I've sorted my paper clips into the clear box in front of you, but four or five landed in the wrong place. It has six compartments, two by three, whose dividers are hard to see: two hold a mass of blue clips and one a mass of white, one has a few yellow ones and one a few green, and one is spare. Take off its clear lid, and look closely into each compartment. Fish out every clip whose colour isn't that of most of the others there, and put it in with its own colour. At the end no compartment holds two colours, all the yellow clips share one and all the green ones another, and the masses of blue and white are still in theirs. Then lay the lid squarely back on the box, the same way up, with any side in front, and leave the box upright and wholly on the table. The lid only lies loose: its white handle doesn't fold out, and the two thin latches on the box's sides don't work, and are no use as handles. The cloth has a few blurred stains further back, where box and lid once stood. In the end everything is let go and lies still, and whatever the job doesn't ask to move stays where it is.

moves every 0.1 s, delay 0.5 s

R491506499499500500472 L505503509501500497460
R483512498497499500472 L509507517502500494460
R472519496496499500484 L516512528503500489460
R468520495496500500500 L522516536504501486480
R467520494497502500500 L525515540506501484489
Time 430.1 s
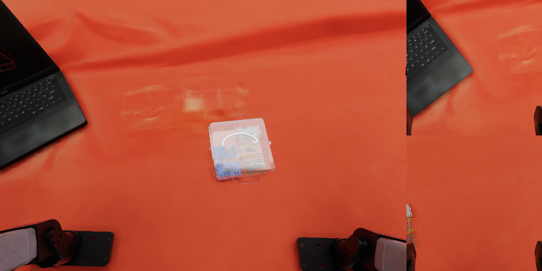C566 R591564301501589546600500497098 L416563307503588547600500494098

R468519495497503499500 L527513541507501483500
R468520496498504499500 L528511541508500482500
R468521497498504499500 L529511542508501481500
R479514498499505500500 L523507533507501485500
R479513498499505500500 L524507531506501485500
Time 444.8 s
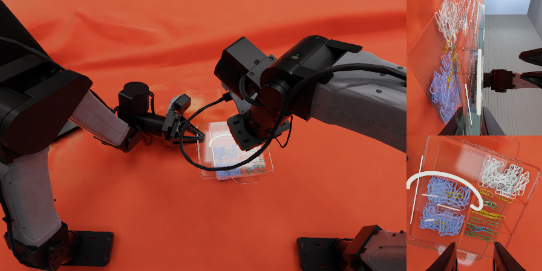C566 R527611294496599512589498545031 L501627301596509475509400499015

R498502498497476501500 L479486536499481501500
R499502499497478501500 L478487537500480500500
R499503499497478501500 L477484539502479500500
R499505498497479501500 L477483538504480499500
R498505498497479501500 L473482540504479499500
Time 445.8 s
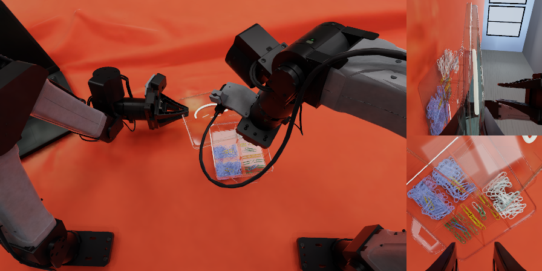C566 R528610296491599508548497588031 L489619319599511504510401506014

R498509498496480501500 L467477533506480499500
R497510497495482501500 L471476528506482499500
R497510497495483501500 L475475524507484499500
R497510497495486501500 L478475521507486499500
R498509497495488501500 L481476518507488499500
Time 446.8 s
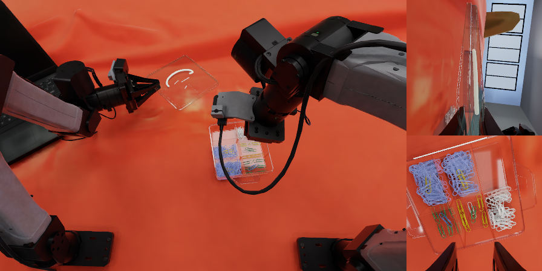C566 R528610297489599505512496599031 L470618338590513541509401511014

R498510497495488501500 L486476513507492499500
R498510497495488501500 L489476511507493499500
R498510497495488501500 L492476510508494499500
R497509496495491501500 L493476509508495499500
R497508496495493501500 L494476508508495499500
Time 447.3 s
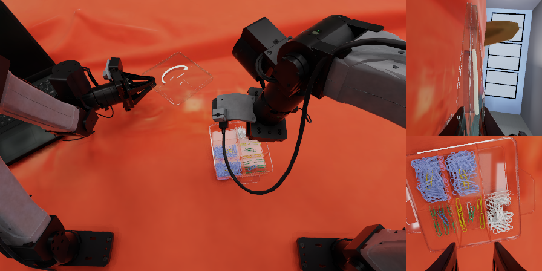C566 R528610297488599504501496600031 L467618341588514546509401512014

R497508496495496501500 L494476508508496499500
R497508496494497501500 L494476508508496499500
R498509495494497500500 L495479506507496499500
R498509495494498500500 L496486504505497499500
R498508495495498500500 L498494502
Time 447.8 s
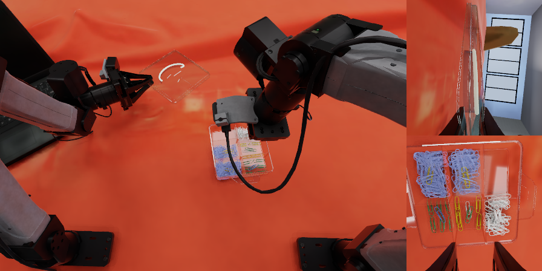C566 R529610298487599503492496600031 L466618342587514548509401513014

R499504496497499501500
R500502498 L500503499
L500503498
L500503499
L500502499
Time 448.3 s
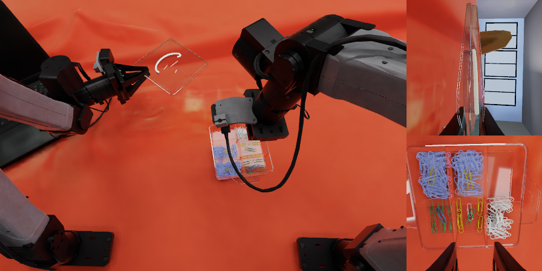C566 R528612297487599499489499599031 L464612344585509552508400505014

hold
hold
hold
hold
hold
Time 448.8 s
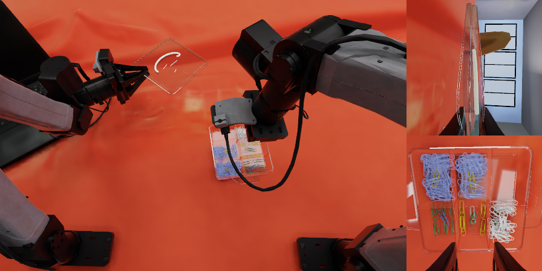C566 R528612297486599498489500599031 L464612344585509553507400506014

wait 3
R502503496501500498486
R505508490502500496486
R510515481503500494492
R512515479505501493500
R509509483506501494500
R506507491507502496500
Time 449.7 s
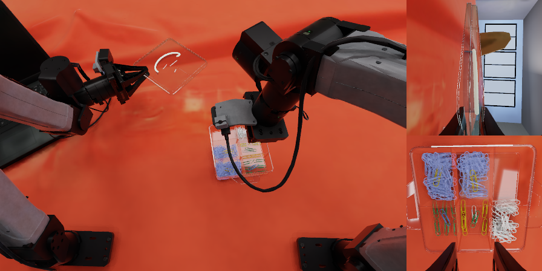C566 R528613296487599497489501599028 L464612344585509553507400506014

R505508495507502497500
R505509495506502497500
R503506497506502497500
R501503499505502498500
R500501501505502499500
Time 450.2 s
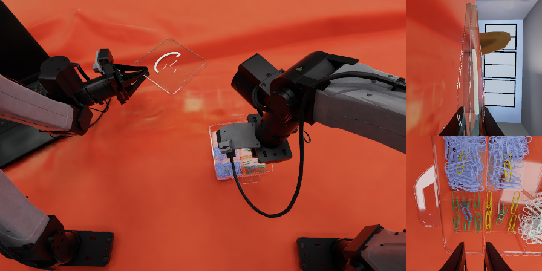C566 R533621287496600496487503599017 L464612344585509553507400506014

R500501501504502500500
R499502502504502500500
R498503502504501500500
R498504502504501500500
R498502502504501500500
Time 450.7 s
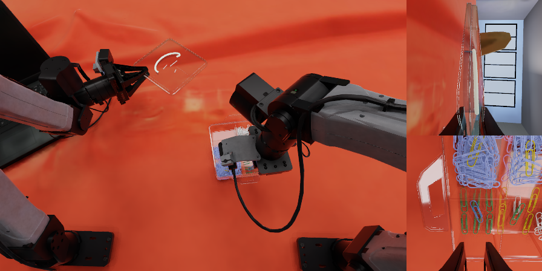C566 R535625284500600498487502599017 L464612344585509553507400506014

R498500503503501500500
R498497503503501500500
R498497503
R499497502
R499497502
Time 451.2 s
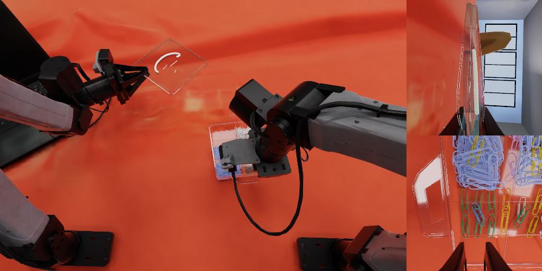C566 R535628284501600499488501599017 L464612344585509553507400506014

R499497502
R499497502
R499497502
R499497501
R499498501
